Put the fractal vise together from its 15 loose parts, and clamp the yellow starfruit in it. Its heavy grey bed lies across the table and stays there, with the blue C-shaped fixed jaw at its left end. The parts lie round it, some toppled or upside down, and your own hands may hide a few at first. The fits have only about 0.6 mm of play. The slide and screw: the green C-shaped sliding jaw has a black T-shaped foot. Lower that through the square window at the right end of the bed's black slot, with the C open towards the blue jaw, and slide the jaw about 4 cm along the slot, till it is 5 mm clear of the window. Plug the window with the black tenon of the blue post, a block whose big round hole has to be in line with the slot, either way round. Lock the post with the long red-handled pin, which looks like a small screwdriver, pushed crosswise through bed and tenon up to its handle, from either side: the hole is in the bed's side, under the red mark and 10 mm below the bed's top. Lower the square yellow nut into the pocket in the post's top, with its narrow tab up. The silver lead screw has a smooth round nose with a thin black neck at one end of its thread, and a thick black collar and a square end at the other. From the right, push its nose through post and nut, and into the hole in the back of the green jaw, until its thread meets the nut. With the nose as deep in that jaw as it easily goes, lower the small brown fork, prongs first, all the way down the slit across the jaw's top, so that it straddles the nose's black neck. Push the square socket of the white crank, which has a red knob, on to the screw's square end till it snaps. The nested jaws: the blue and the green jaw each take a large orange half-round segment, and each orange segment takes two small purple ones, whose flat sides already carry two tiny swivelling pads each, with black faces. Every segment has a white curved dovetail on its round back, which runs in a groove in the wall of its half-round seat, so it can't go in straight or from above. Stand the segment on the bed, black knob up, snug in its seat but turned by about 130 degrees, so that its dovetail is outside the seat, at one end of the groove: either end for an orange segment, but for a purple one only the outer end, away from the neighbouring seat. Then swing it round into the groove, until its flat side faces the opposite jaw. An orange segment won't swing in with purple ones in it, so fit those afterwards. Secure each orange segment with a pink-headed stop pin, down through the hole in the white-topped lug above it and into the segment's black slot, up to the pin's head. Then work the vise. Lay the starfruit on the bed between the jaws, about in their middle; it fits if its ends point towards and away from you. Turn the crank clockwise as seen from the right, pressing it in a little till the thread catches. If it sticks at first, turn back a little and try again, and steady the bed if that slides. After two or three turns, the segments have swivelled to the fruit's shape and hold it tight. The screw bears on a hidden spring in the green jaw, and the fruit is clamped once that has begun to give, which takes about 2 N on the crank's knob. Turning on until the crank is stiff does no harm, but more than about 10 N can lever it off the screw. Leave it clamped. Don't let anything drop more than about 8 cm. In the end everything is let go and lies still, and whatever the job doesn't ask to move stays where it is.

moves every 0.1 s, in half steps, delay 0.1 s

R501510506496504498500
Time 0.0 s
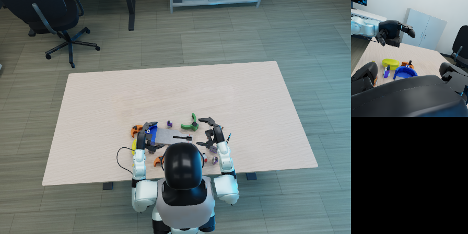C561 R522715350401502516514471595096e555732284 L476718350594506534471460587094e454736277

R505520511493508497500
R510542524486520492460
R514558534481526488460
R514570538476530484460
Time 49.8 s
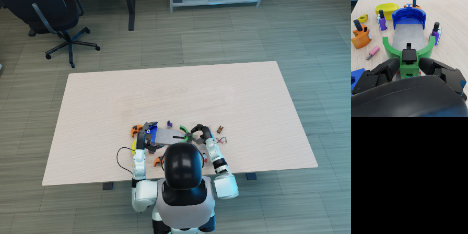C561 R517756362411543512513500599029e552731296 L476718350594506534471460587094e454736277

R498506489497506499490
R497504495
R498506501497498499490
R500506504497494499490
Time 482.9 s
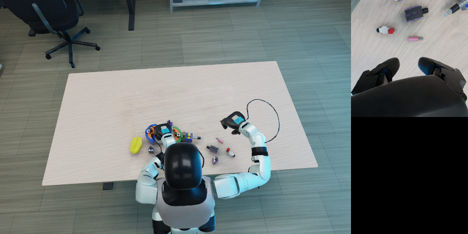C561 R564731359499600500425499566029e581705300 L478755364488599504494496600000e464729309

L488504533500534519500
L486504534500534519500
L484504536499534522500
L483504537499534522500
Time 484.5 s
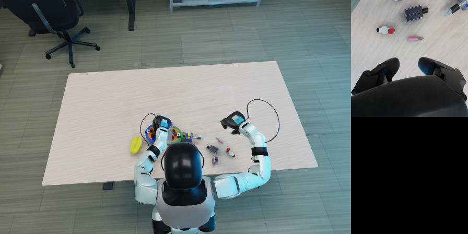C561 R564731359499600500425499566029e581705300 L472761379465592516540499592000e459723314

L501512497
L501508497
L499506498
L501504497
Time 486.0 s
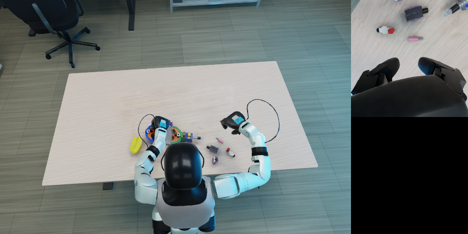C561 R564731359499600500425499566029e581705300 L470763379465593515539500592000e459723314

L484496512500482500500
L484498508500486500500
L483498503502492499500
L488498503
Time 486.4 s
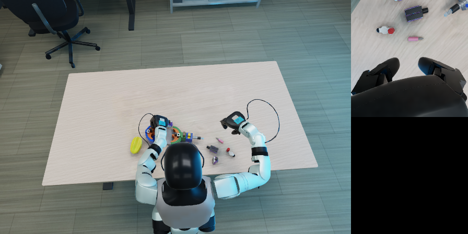C561 R564731359499600500425499566029e581705300 L468763381464593512531500595000e461722315

L492496503
L494498501
L494498501
L494498501
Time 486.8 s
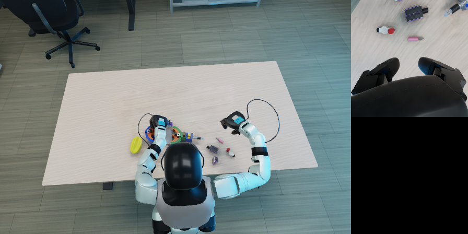C561 R564731359499600500425499566029e581705300 L467763381465593512531500595000e461722315

L494498501
L497498502
hold
hold
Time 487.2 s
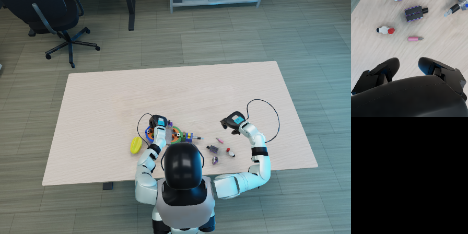C561 R564731359499600500425499566029e581705300 L467763381464593512530499595000e461722315

hold
L503498501
L504498500
L508484497
L511470498
L517454489499504498500
L516446483501504497500
L528454462496508490533
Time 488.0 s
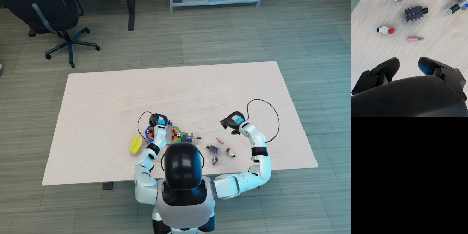C561 R564731359499600500425499566030e581705300 L467758380465593511530500595000e458722315

L541470441493512485533
L541478444496512486529
L544484442496512486519
L543492436495512484513
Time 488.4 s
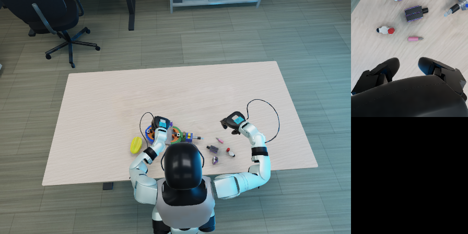C561 R564731359499600500425499566030e581705300 L473753371473596510536501593020e452724311

L539496438495510484509
L541494437495510484507
L543494436494512483506
L542498432494512483506
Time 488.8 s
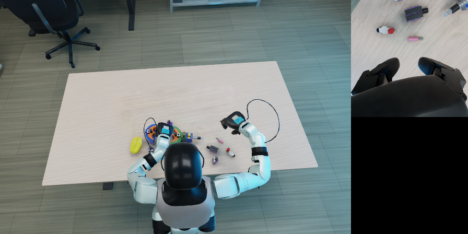C561 R564731359499600500425499566030e581705300 L480753360483598507542501591025e450726306

L544504430494512483506
L542512432494512483505
L536512445495510484505
L527522460498508489505
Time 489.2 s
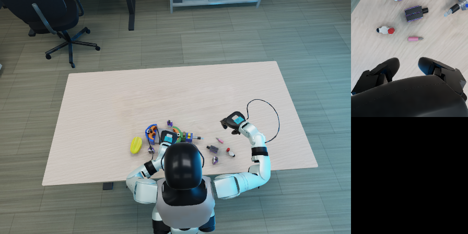C561 R564731359499600500425499566030e581705300 L487754349493600503548501588026e449729300

L519528474500506493505
L515532479500504496505
L511530484498502497505
L511528484497502495505
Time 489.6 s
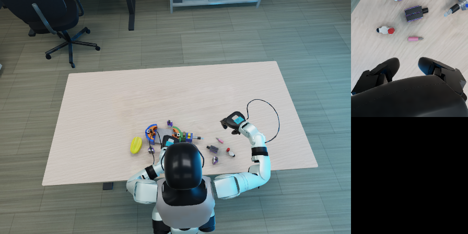C561 R564731359499600500425499566030e581705300 L489758345497600503550499587026e450731296

L508522486496502498505
L507520489496502498505
L506520491496502498505
L505522490496502498505
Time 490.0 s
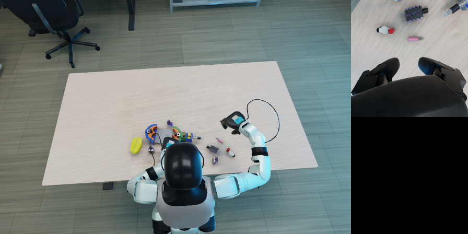C561 R564731359499600500425499566030e581705300 L490761344498600503550499586026e450732295

L505522490497502499505
L506516491497500499505
L506512491497500499505
L504508491496500498505
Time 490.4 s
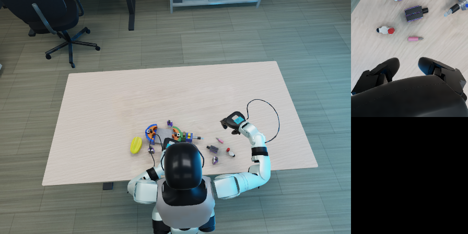C561 R564731359499600500425499566030e581705300 L490764344498600503551499586026e451732294

L502504492499502498505
L504504491498502497505
L505504492499502498505
L504502495499500498505
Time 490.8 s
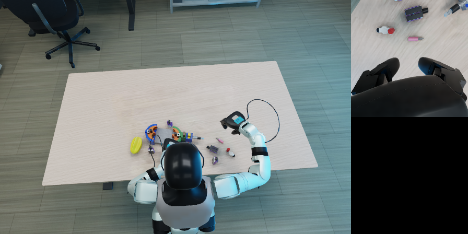C561 R564731359499600500425499566030e581705300 L491764343498600502551499586026e451733294

L501500497499500498505
L501500497500500500505
L502500499500500500505
L500500500500500500505
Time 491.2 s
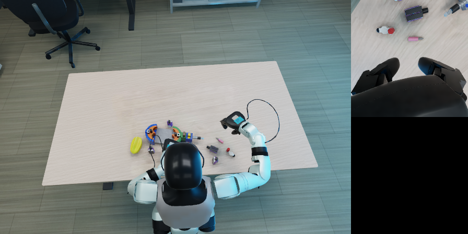C561 R564731359499600500425499566030e581705300 L491765343499600502551499586026e451733293

L500500500500500500505
L500506500500500500505
L500512500498502501505
L500520500498502501505
L502524499497504499505
L502522499497502499505
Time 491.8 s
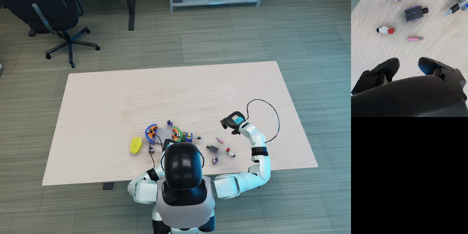C561 R564731359499600500425499566030e581705300 L491766343499600502552499586026e451733293

L502518499497502499505
L502518499497500499505
L501522497496500500505
L500524496494500501505
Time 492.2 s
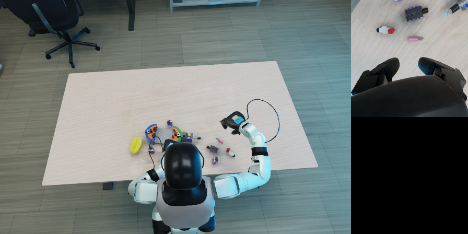C561 R564731359499600500425499566030e581705300 L491768344500600504552496585026e452733293

L499522494494502501505
L497522492491502501505
L498520489489502502472
L497520488489500502472
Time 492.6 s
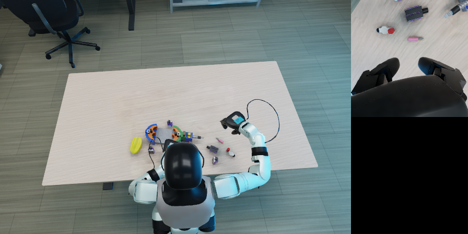C561 R564731359499600500425499566030e581705300 L492768345501600508552493585023e452733292

L496520486488500503482
L493522481486500504500
L492524479484500505500
L492524479484500505500
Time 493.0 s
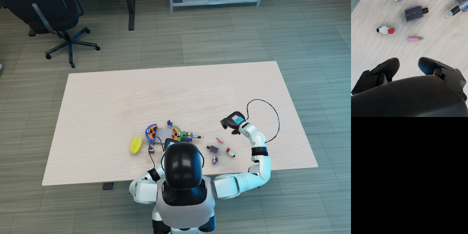C561 R564731359499600500425499566030e581705300 L492768346502600509552491585000e453733293

L492524479484500505500
L492524479484500505500
L492524479484500505500
L492524479484500505500
L492524479484500505500
L492524479484500505500
L492524479486500504500
L492524479486500504500
L492524479484500505500
L492522479486500504500
L493520481488500503500
L495510484490500504500
L496502486494500501500
L497494488
L499488491
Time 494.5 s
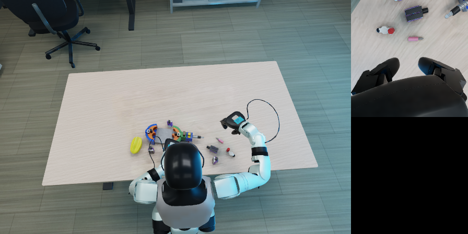C561 R564731359499600500425499566030e581705300 L492768345502600506552494585000e452733293

L497480492497498502529
L495476489495498503529
L494480490495498503525
L496484493497498502517
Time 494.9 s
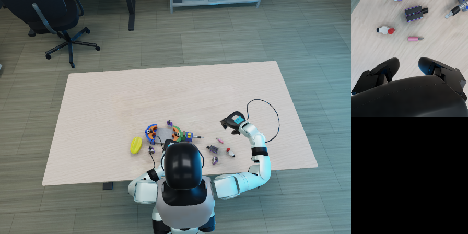C561 R564731359499600500425499566030e581705300 L492765343500600502552498586013e451733293

L499492498498498501512
L498496501498500501509
L498498501500500500507
L498498501500500500506
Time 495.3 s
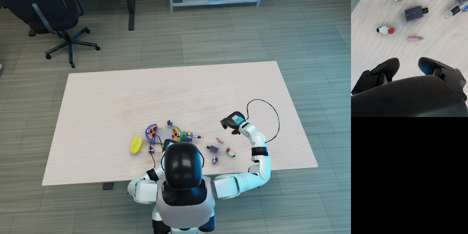C561 R564731359499600500425499566030e581705300 L491764342500600500551500586021e451733293

L500498500500500500506
L500500500500500500506
L500500500500500500505
L501500502503504505505
L504500502505506509505
L508502505511510517509
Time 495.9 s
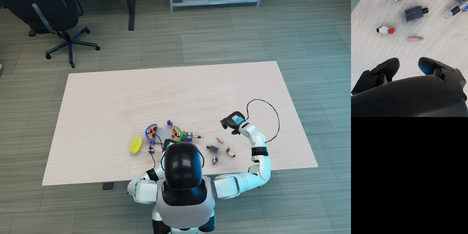C561 R564731359499600500425499566030e581705300 L491764342499600501552499586022e451733293

L508504505514514522509
L508504505513512520508
L508502502511510517507
L506502501506506510506
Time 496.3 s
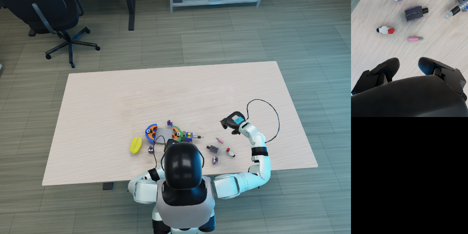C561 R564731359499600500425499566030e581705300 L492764343489599508557500582025e452732295

L503500501503504505505
L500502500501502502505
L501500502501502502505
L503500501501500502505
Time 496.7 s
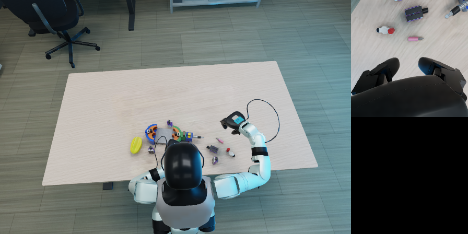C561 R564731359499600500425499566030e581705300 L493764343486598510559500581026e452733295

L501506502501502502505
L498512504501502502505
L498518504500502500505
L497524502500500500505
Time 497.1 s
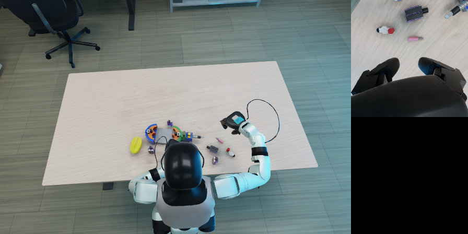C561 R564731359499600500425499566030e581705300 L492765344485598512560500580026e452733295

L497522502499500498505
L498518501499500498505
L498518501497500499505
L497520499497500499505
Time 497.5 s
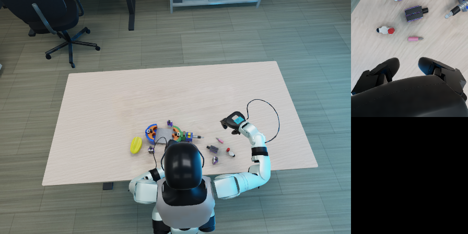C561 R564731359499600500425499566030e581705300 L492768344485598512560499580026e453733295

L499518498497500499505
L499514498499500498505
L501510497499498498505
L501506497499498498472
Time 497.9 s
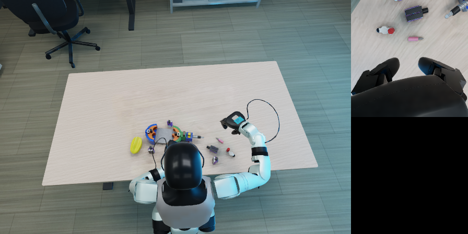C561 R564731359499600500425499566030e581705300 L491771345484598512560500580026e453733294

L502504499499498498472
L502502499499500498482
L501502497499500498493
L501502497497500499493
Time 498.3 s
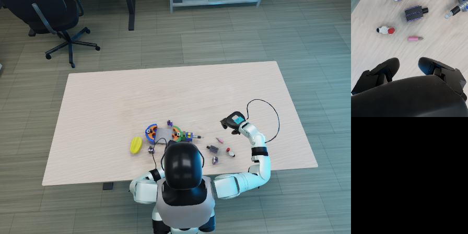C561 R564731359499600500425499566030e581705300 L492771345485598512560499580011e453733294

L501502497497500499493
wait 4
L499492498
L499484498
L486456497500506500493
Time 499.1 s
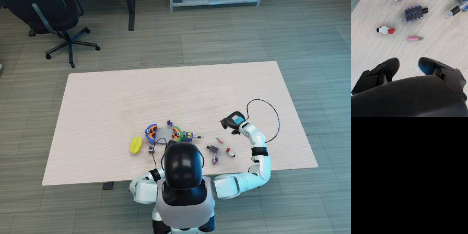C561 R564731359499600500425499566030e581705300 L492771344485598510560501580011e452733294

L474432500504510500493
L446420496506520499493
L431424491505528497493
L420444488502530496493
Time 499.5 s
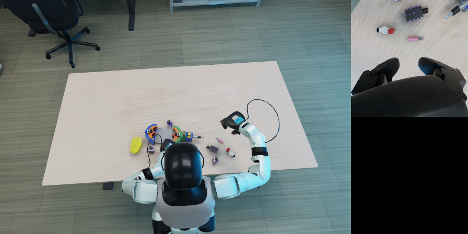C561 R564731359499600500425499566030e581705300 L483762342483598511566503575011e443727294

L433460490503532493493
L443472491502530492493
L435482493503528493493
L430488494503528493493
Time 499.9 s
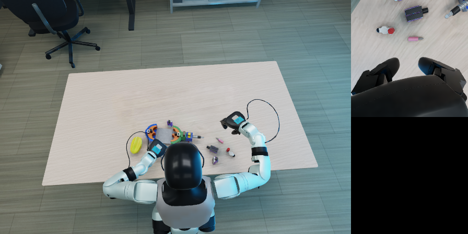C561 R564731359499600500425499566030e581705300 L470757339486598513578503562011e429713289

L432492497504524495493
L432500497504524495493
L428508498502524496493
L422514496502524499493
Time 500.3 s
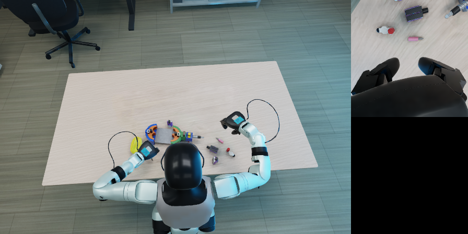C561 R564731359499600500425499566030e581705300 L458757337491598515588501548011e424702287

L432520497502520499493
L443524500503516501493
L452524502504510502493
L461520501504508502493
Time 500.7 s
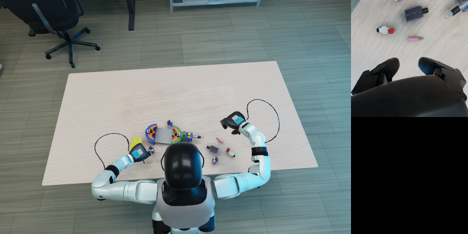C561 R564731359499600500425499566030e581705300 L449761335494599516593499537011e423700287

L464514503504506502493
L473508505
L478508506
L481508507504500502493
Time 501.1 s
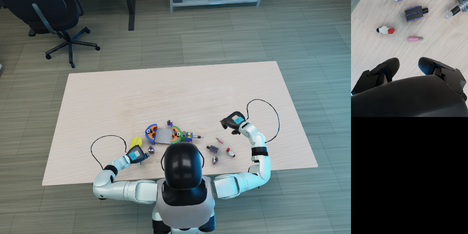C561 R564731359499600500425499566030e581705300 L445765334495599516594499533011e424702288

L481508507
L481508507504502502493
L481508507
L484504508
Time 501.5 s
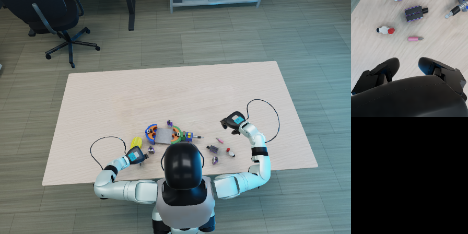C561 R564731359499600500425499566030e581705300 L444767334495599516595499531011e424704288

L485498507
L489494509
L489494509
L489494509
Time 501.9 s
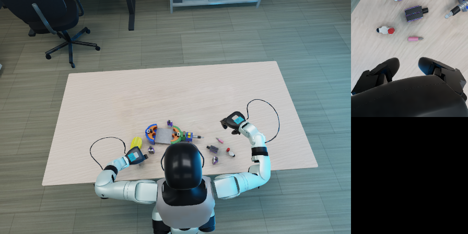C561 R564731359499600500425499566030e581705300 L443768334495599516595500530011e425705289

L489494509
L493494507
L493494507
L494496506
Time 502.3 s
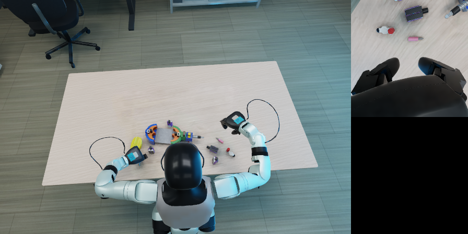C561 R564731359499600500425499566030e581705300 L443768335495598517595500531011e425704289

L495498503
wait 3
L500502500
L500506500497502499493
L500510500496504500493
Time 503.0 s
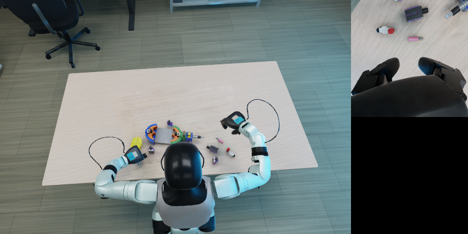C561 R564731359499600500425499566030e581705300 L442767335494598518595500531011e425705289

L502516499494508499493
L504518495494506499493
L501518494494504499493
L501516494
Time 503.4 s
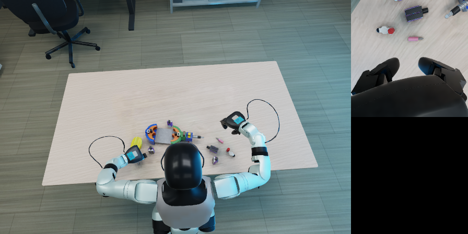C561 R564731359499600500425499566030e581705300 L442769336495598517596500528011e425706291

L502514496
L502510496
L505506497497502499518
L505504497497502499518
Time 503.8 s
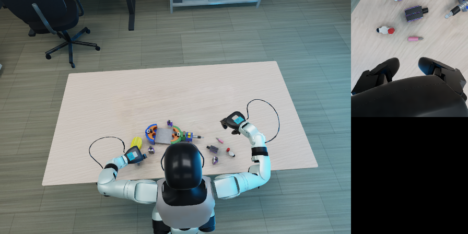C561 R564731359499600500425499566030e581705300 L441771336495599516596501528011e426707291

L505504497497502499514
L505504497497502499509
L503502498500500500507
L502502499500500500506
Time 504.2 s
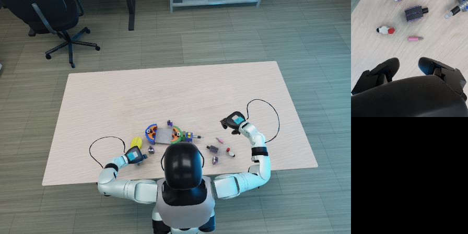C561 R564731359499600500425499566030e581705300 L442771335495599515596501527017e426707291

L502502499500500500506
L500500500500500500505
L500500500500500500505
L500500500500500500505
L500500500500500500505
L500500500500500500505
L500494500500500500505
L501488497500500500505
L502472496500500500505
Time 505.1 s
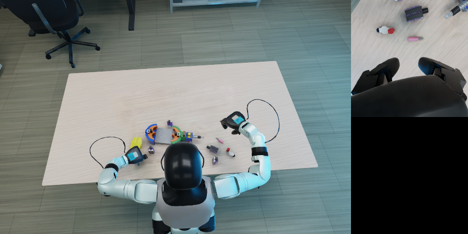C561 R564731359499600500425499566030e581705300 L442771335495599515596501527018e426707291

L502460496500498500505
L505464497501500497505
L506472499501500497505
L504484500501498497505
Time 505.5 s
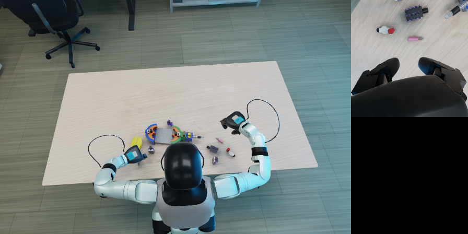C561 R564731359499600500425499566030e581705300 L442766334494599515596502526018e424703289

L500492500501498497505
L499496503501498497505
L497496502502498499505
L501496502502500499505
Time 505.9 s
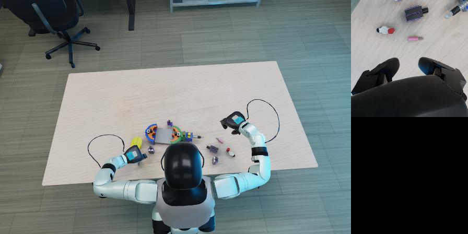C561 R564731359499600500425499566030e581705300 L442765334495599514596501527018e424702289

L501496502502500499505
L499498503500498500505
L498498501500498500505
L498498501500500500505
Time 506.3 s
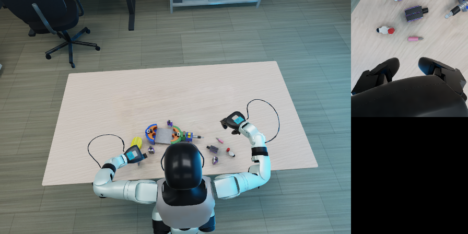C561 R564731359499600500425499566030e581705300 L442764334495599515596501527018e424702289

L498500501500500500505
L500502500500500500505
L500500500500500500505
L502500499500500500505
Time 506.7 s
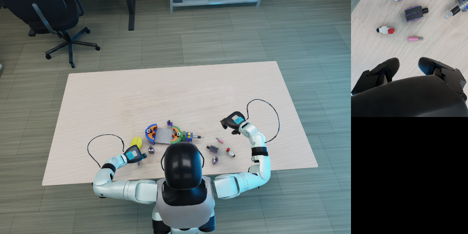C561 R564731359499600500425499566030e581705300 L442764334495599515596501527018e424702289

L502500499500500500505
L500500500500500500505
L500500500500500500505
L499500498500500500505
R506496499 L499490510504498500505
R512492497 L499478522509498499505
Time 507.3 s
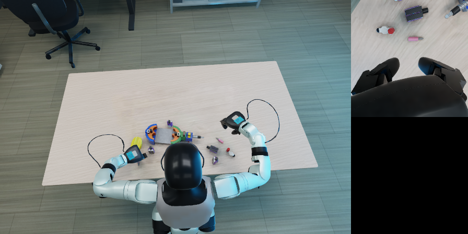C561 R564731359499600500425499566030e581705300 L442764334495599515596500527018e424702289

R525480494 L500462545521494499505
R532472492 L500452561528492497505
R528476492 L500460554526492496505
R533472489 L498458558528492497505
